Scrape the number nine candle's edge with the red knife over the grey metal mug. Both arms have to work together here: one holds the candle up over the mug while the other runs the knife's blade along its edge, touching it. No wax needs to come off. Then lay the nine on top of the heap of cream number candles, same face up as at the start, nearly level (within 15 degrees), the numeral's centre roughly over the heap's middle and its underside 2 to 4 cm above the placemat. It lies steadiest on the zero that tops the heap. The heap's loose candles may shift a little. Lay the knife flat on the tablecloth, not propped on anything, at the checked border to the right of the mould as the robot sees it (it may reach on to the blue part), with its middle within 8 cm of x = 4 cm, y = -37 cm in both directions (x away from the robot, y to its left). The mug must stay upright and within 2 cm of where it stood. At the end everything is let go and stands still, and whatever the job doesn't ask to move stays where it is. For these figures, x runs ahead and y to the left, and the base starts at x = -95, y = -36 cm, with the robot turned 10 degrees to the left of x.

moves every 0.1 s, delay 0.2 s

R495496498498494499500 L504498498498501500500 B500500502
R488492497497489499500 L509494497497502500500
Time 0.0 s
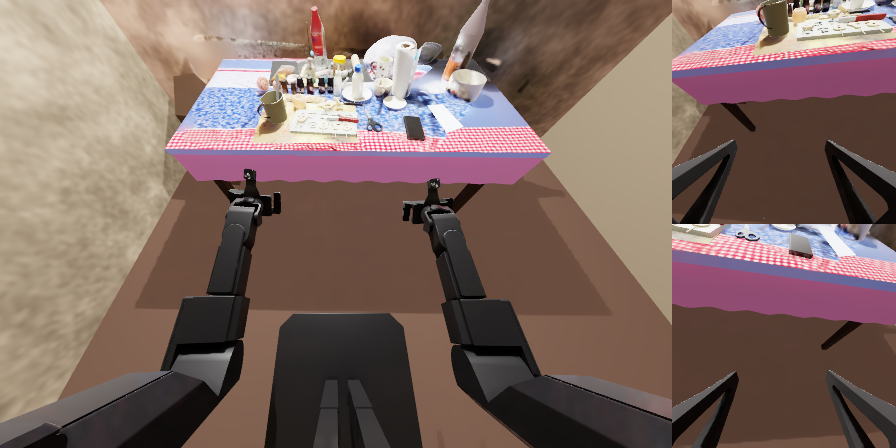C560 R572634348508557582599487499099e579607231 L436626351491551586599514502100e431606232

R488483497497485498491 L514488495495504500494
R484480496496483498491 L519484494494506500495
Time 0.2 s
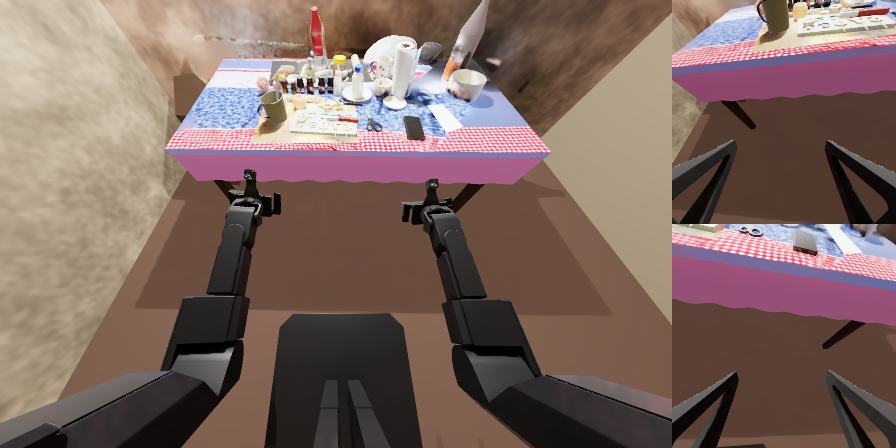C560 R571634347505559580599486504099e580607231 L436626350490554584599514502100e431606232

R483479496497482498490 L523479494494506500492
R482476498498482498500 L524478492493506501495
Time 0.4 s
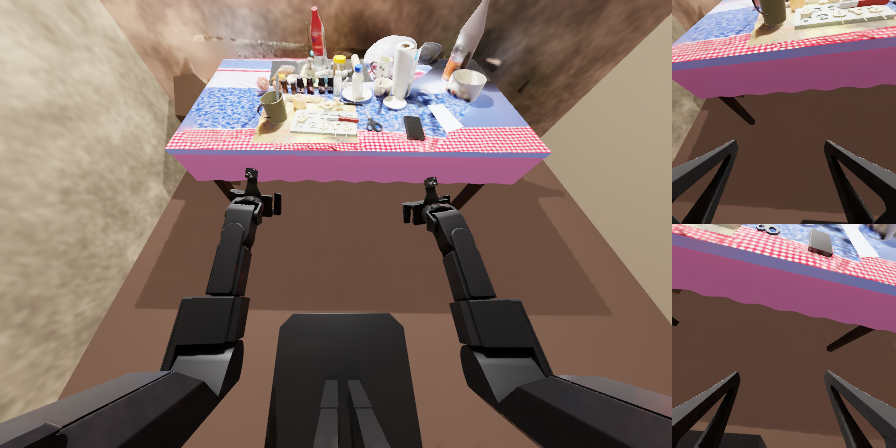C560 R568632346497563578598486515092e584605231 L438626348492559581599514499096e431606233

R484476499497482498492 L526476493493507500492
R483476499497481498494 L526474495494507500495
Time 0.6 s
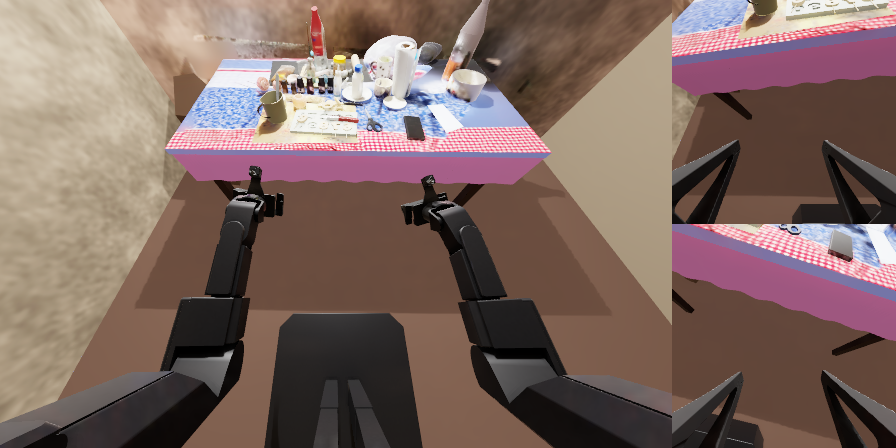C560 R565630344488566574595485528087e588604232 L442624346495565576599514495091e431606233

R484477498497482497491 L524473495494507500493
R483479497497482498495 L526475494493507499495
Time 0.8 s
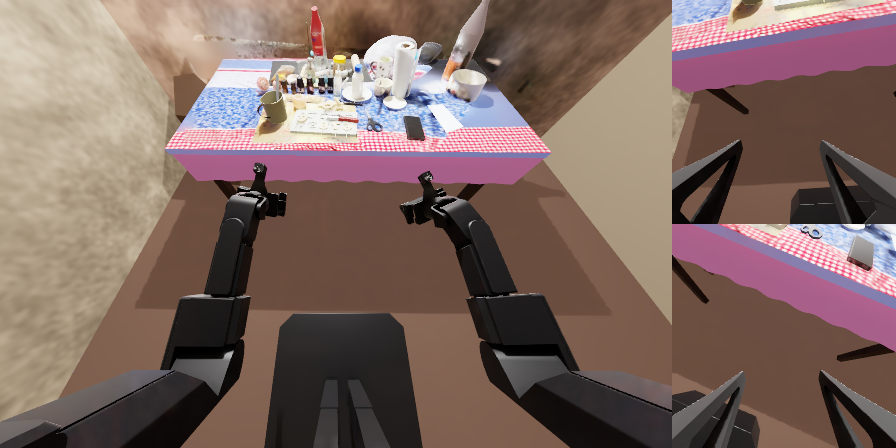C560 R561626343479568570590486541081e592602235 L446621343497570571599514490086e431606234

R482479497497482498492 L526475494493507500492
R484480498497482498495 L528476494493507499495
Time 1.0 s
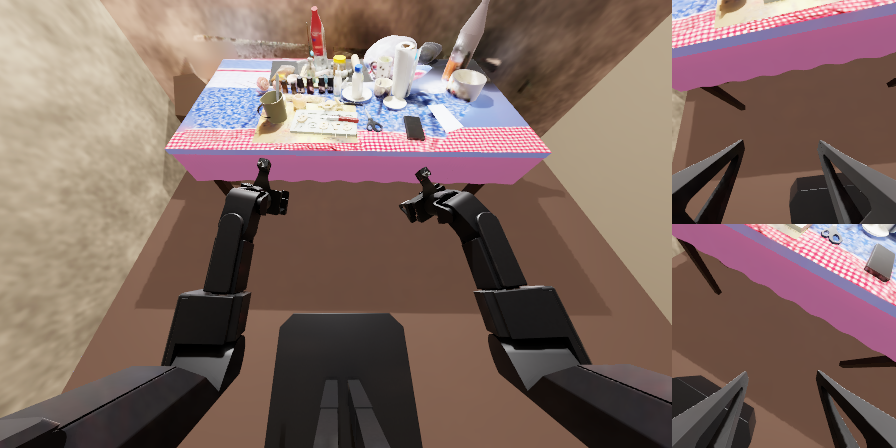C560 R558623342472571564584486552075e596599238 L449618341500575566598513485081e431606236

R483479498497482498491 L530476494493507499493
R485482497496482497494 L529477494493507499500
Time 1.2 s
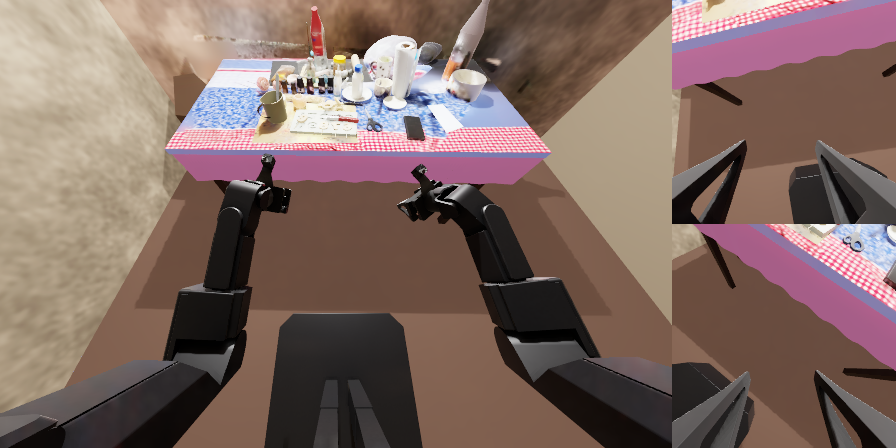C560 R554620340464574558576488563071e599597241 L453615339502580560597512481076e432605239

R484483496496482498491 L529476494494507499492
R486486497495483497495 L528477493493507499495
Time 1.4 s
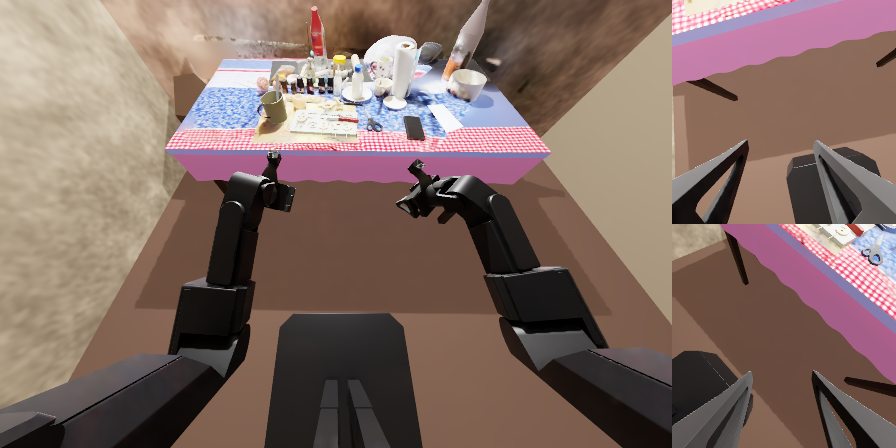C560 R550616339458575551567488573065e601595246 L458612337505585553597510476072e433605242

R487488497494483497492 L529478492493507499493e402428569
R486487497494482497495 L505481491493509511495
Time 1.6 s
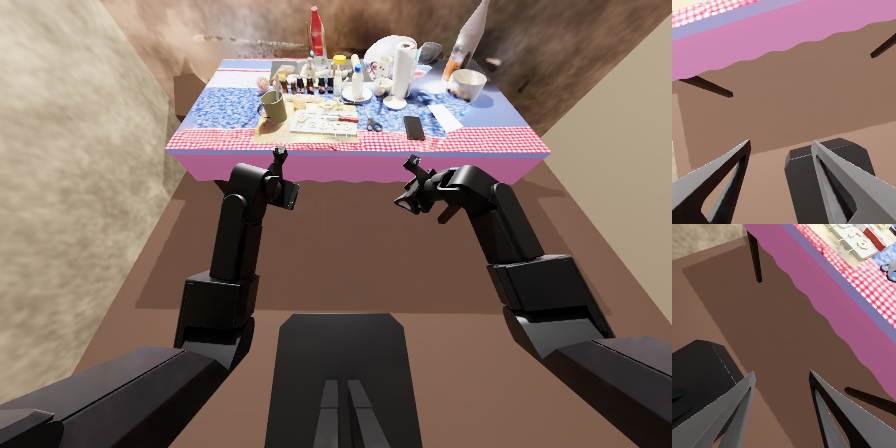C560 R545611338452578540554490583058e603591252 L469608334517588545596497472066e427600251

R487487497495483497491 L507483489491509508493e441418566
R487487497495483497494 L520482489493510505500
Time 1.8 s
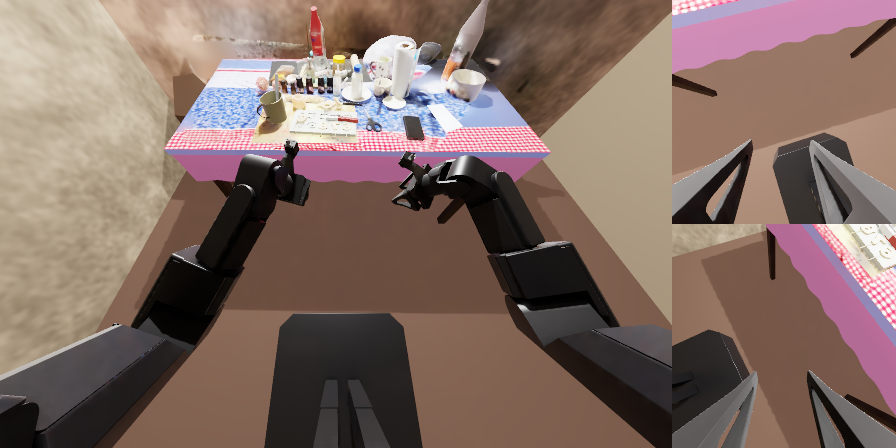C560 R543609336449580533546492589054e604589256 L470605334514590541595499470063e416591260

R491492498495488498492e514472527 L518488492496507503495
R497496501497493498500e516472521 L508493495498504502500
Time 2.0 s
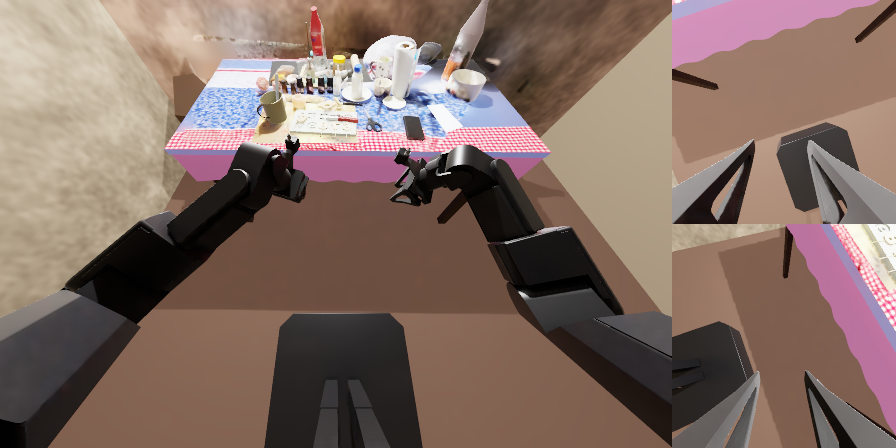C560 R539606335447581523534495594048e605585262 L471602332512593534594500465058e405576272

R504500499497494496500 L502496496498502501500
R498499498497494499500 L501496497499503501500e494480512
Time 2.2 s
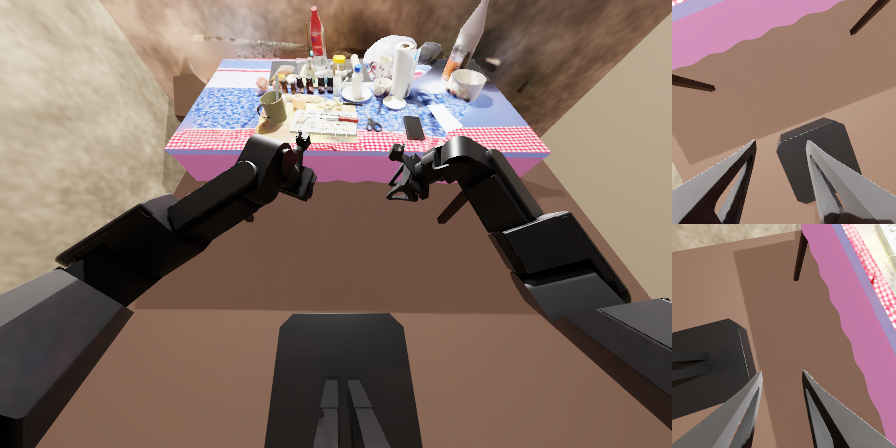C560 R536604335446582518526497597043e607580267 L476600331513594531592500461055e405570278

R494497499498494500500 L502493498499503501500e495477514
R495497500498496500500e508481513 L499493500
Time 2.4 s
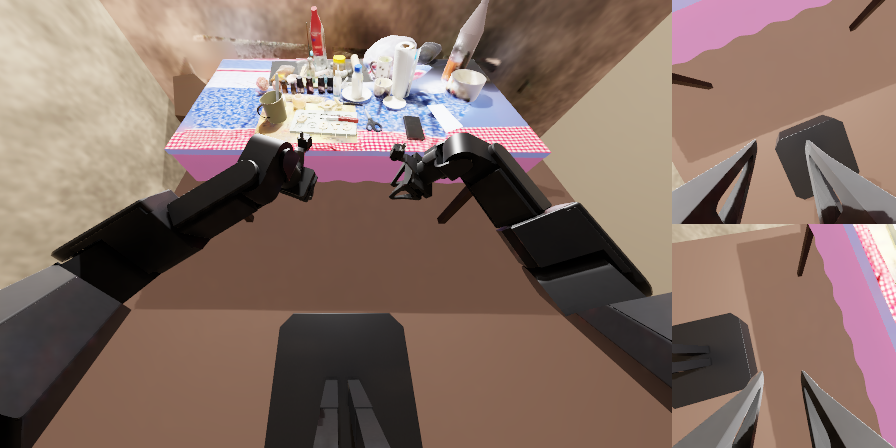C560 R537603334447584514522498597042e609577269 L477600329514595528592499461054e404568279

R497498501e508483510 L500496500
R506501501499499497500 L500500498e498494503
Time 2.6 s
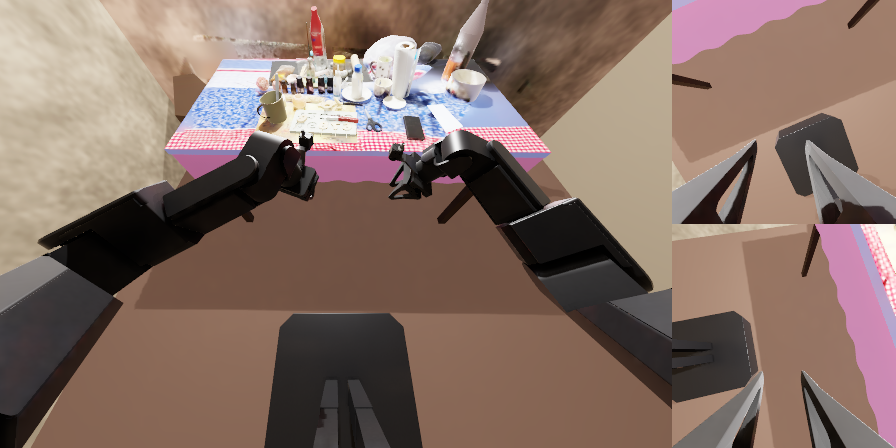C560 R535603334446583511518499598042e609575271 L477599329513595528591499460054e404565282

R504501501
L498497500
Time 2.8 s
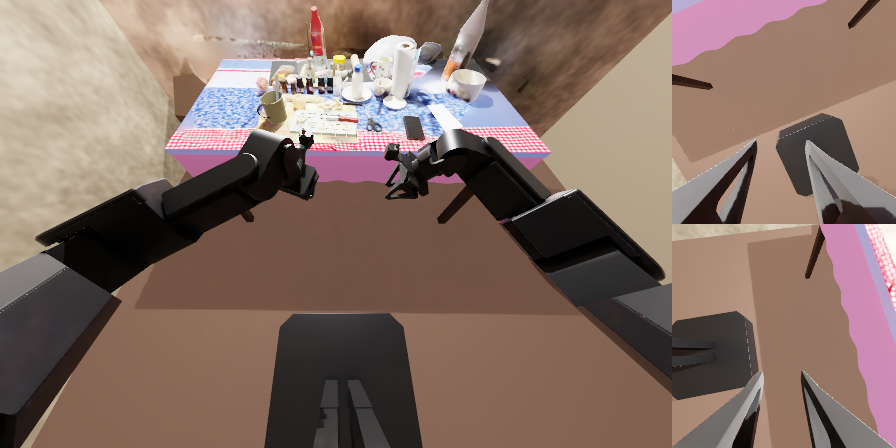C560 R534603334446584510516499599042e610572273 L477599329513595528591499459054e404564282

L497497501
L498498500
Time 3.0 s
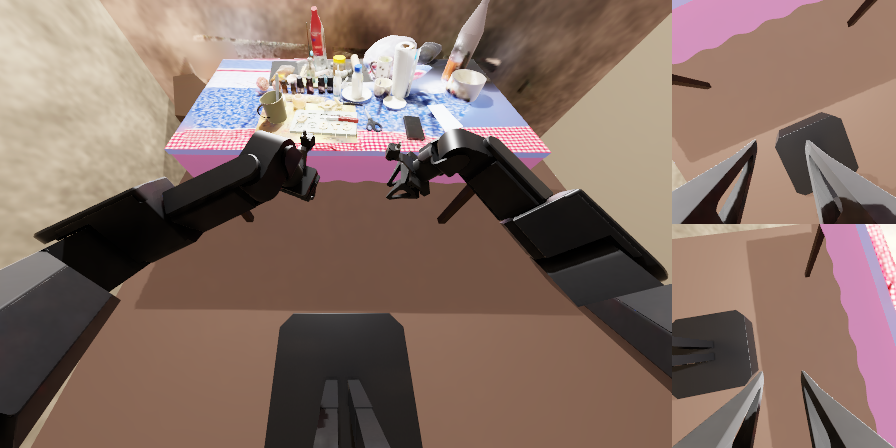C560 R535603334447584510516499599042e610572273 L477599329513595527591499459054e404563283

hold
hold
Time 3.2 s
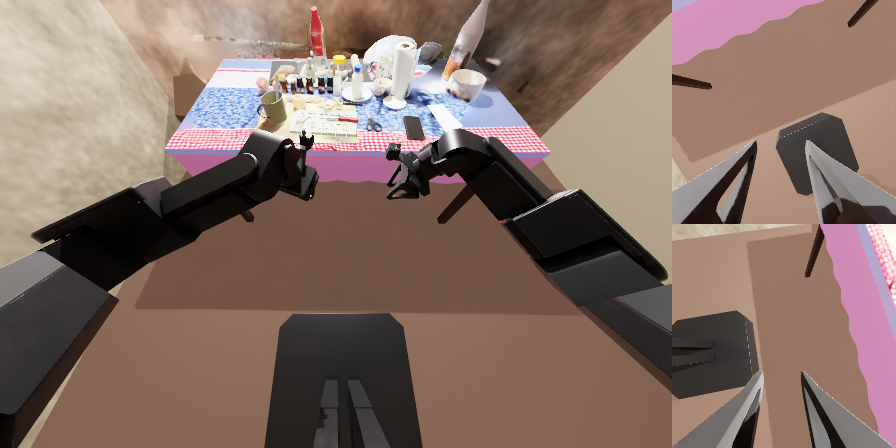C560 R535603334446584509516500599042e610572273 L477598329513595527591499459054e403563283

hold
B505501500
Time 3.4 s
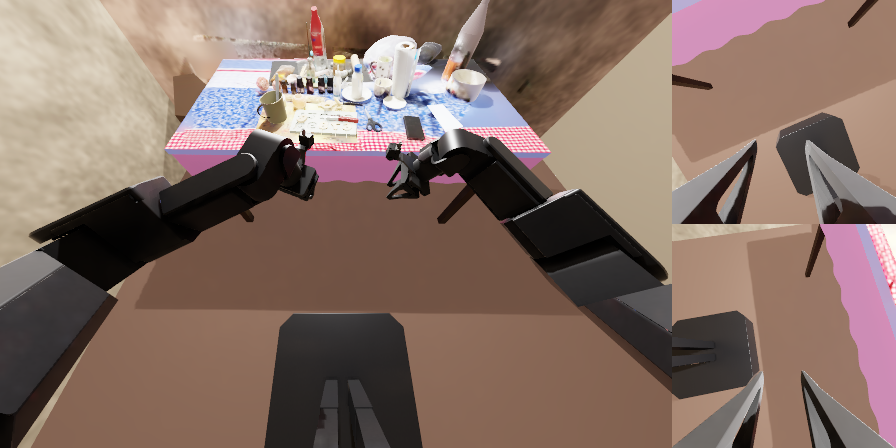C560 R535603334446584509517500599042e610572273 L477598329513595528591500459054e403562283

B510501500
B515502500
B519503500
B521503500
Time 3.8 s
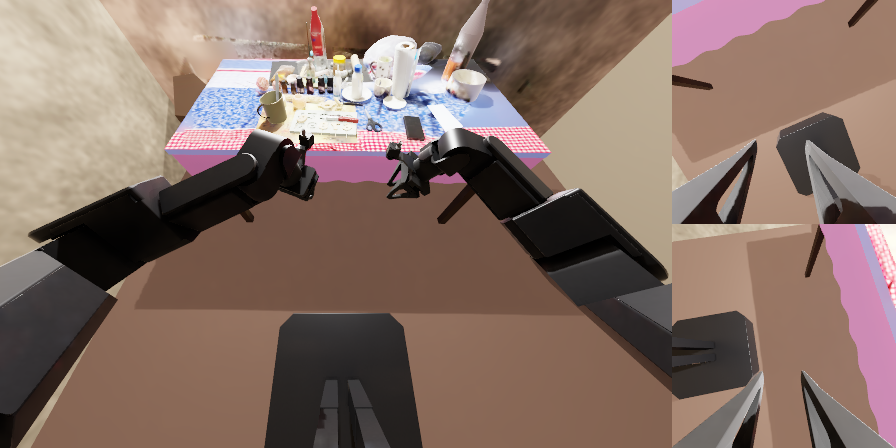C560 R535603334446584509517500599042e610572273 L477598329513595528591500459054e403562283

B521504500
B521504500
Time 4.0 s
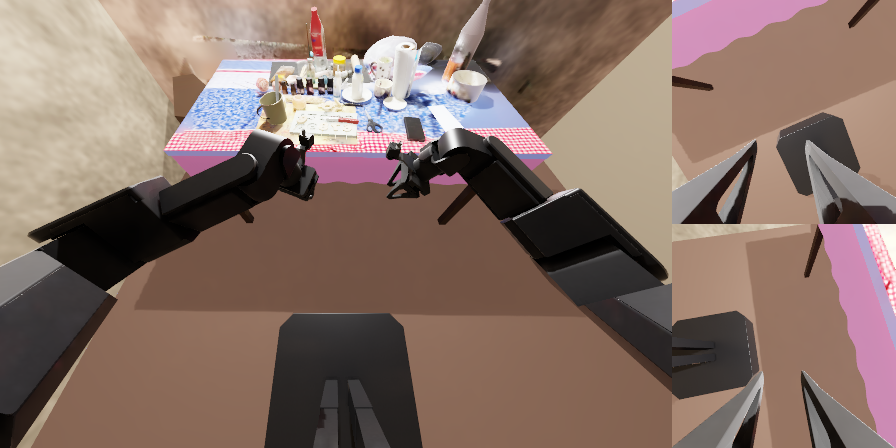C560 R535603334446584509517500599042e610572273 L477598329513595528591500459054e403562283

B521504500
B521504500
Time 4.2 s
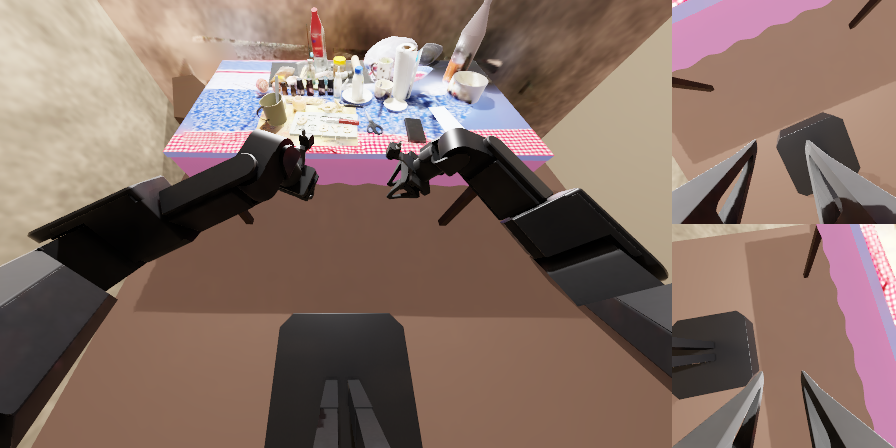C560 R535602334446584509517500599042e610572273 L477598329513595528591500459054e403562283

B521503500
B521503500
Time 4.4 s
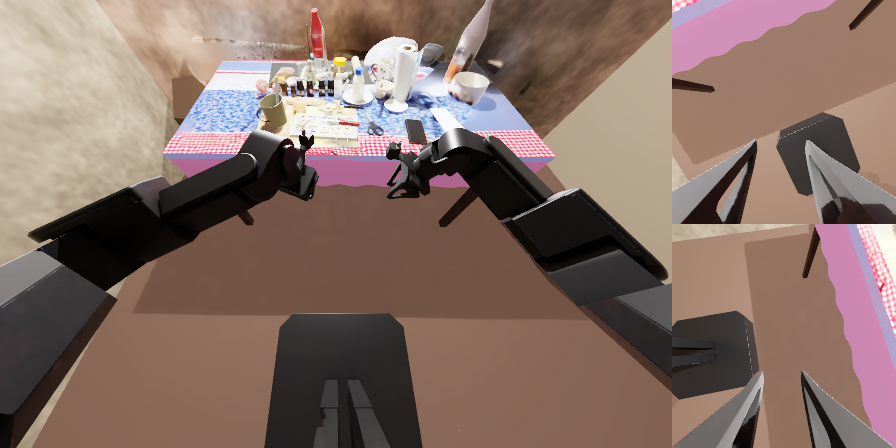C560 R535602334446584509517500599042e610572273 L477598329513595528591500459054e403562283

B521503500
B521504500
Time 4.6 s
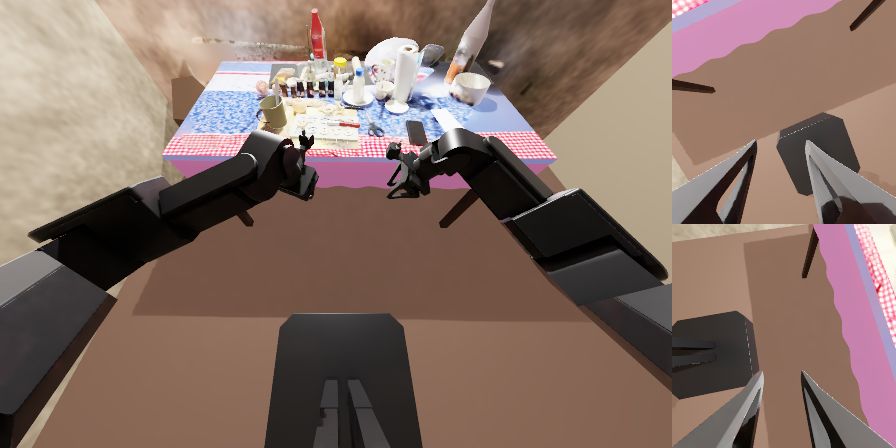C560 R535602334446584509517500599042e610572273 L477598329513595528591500459054e403562283

B521504500
B520504500
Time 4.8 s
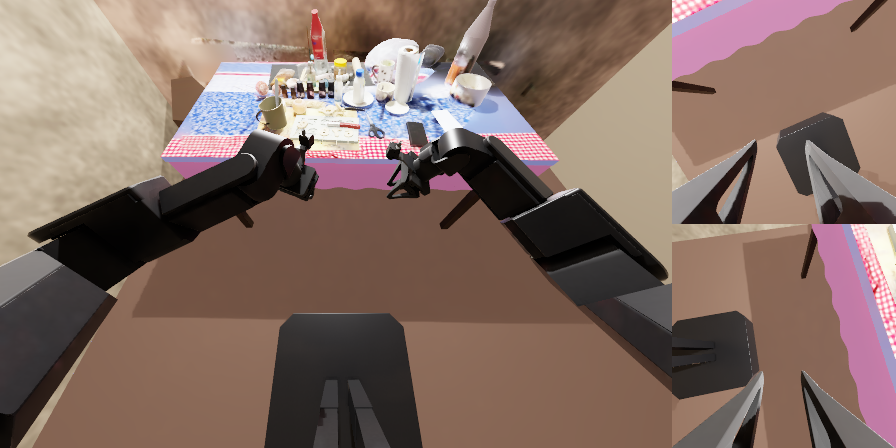C560 R535602334446584509517500599042e610572273 L477598329513595528591500459054e403562283

B520504500
B520504500
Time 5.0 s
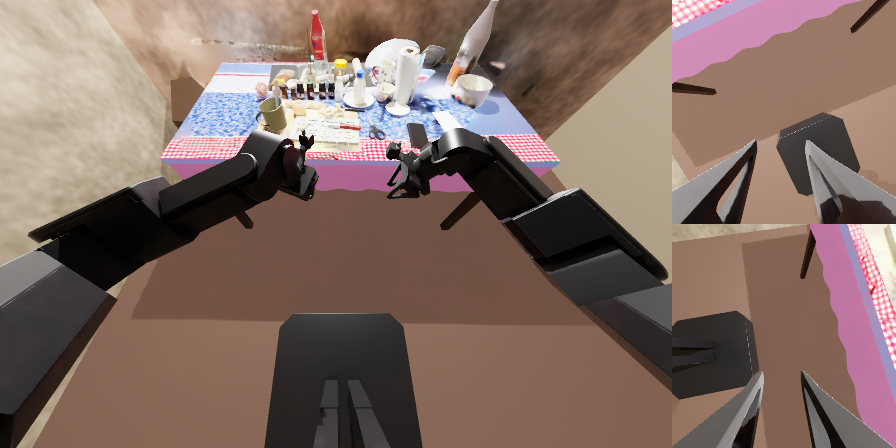C560 R535602334446584509517500599042e610572273 L477598329513595528591500459054e403562283

B521504500
B521504500
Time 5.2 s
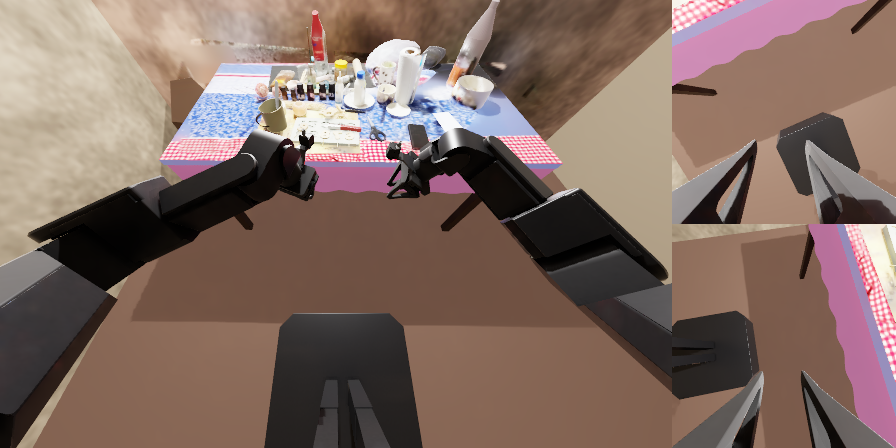C560 R535602334446584509517500599042e610572273 L477598329513595528591500459054e403562283

B521504500
B521503500
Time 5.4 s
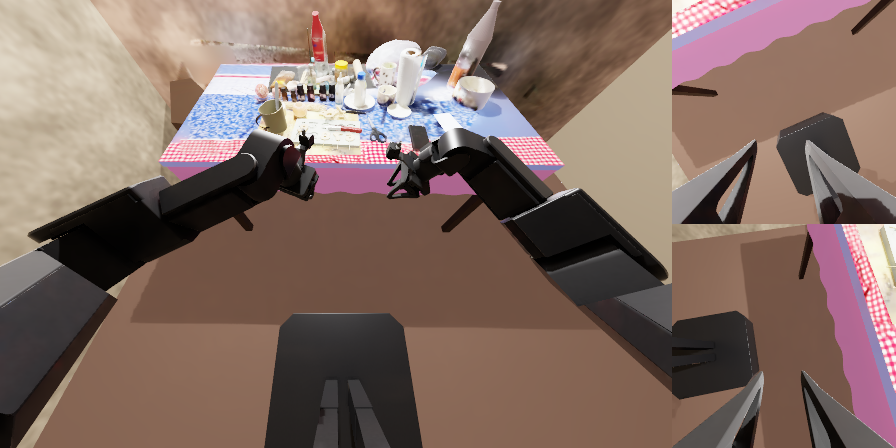C560 R535602334446584509517500599042e610572273 L477598329513595528591500459054e403562283

B521503500
B521503500
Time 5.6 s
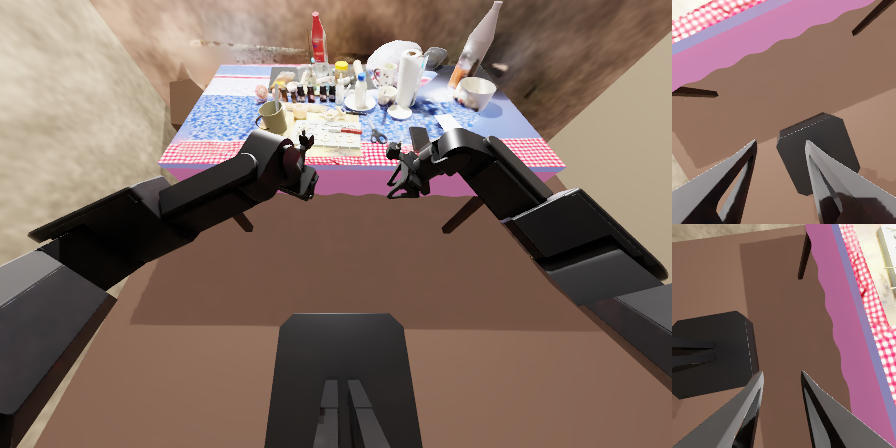C560 R535602334446584509517500599042e610572273 L477598329513595528591500459054e403562283

B521504500
B521504500
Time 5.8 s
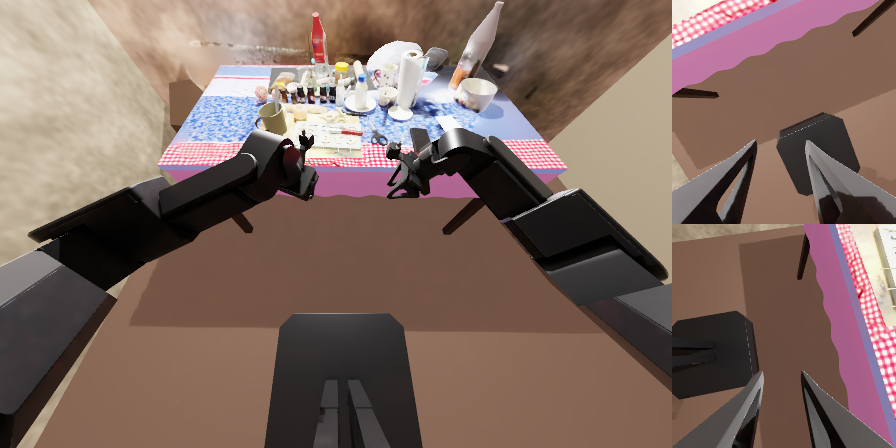C560 R535602334446584509517500599042e610572273 L477598329513595528591500459054e403562283

B521504500
B521504500
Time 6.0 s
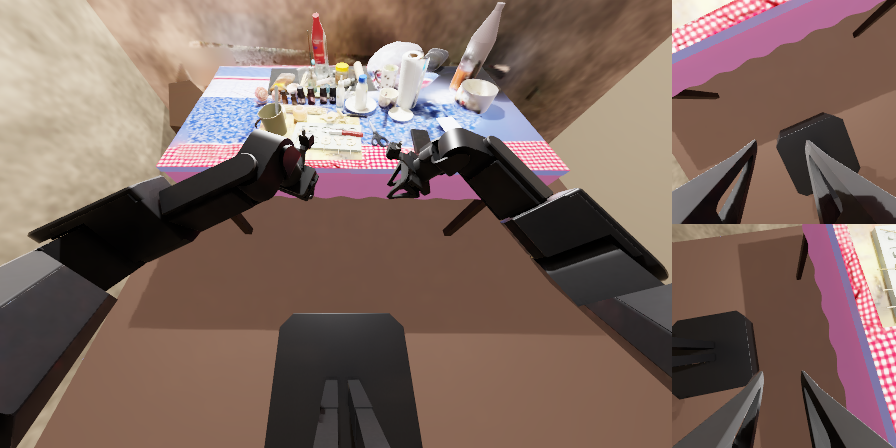C560 R535602334446584509517500599042e610572273 L477598329513595528591500459054e403562283

B521504500
B521504500
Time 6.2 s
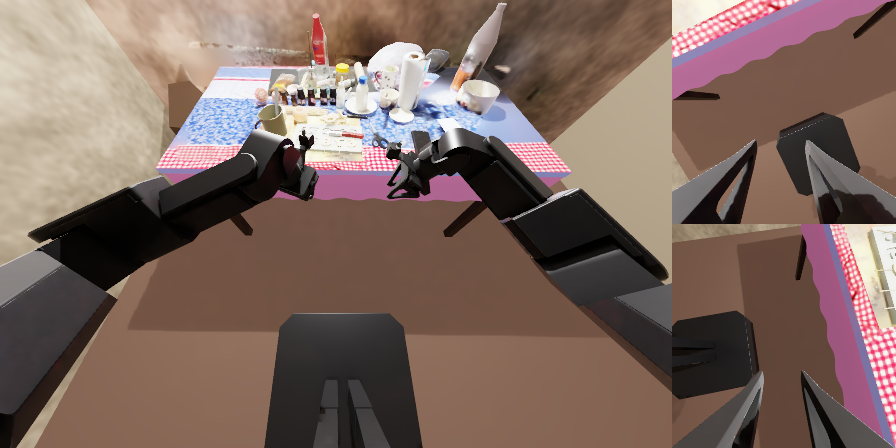C560 R535602334446584509517500599042e610572273 L477598329513595528591500459054e403562283

B520504500
B520504500
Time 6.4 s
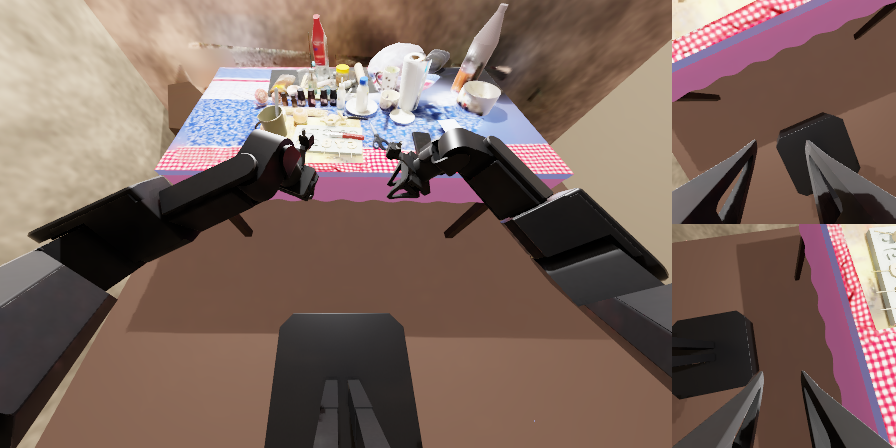C560 R535602334446584509517500599042e610572273 L477598329513595528591500459054e403562283

B520503500
B521503500
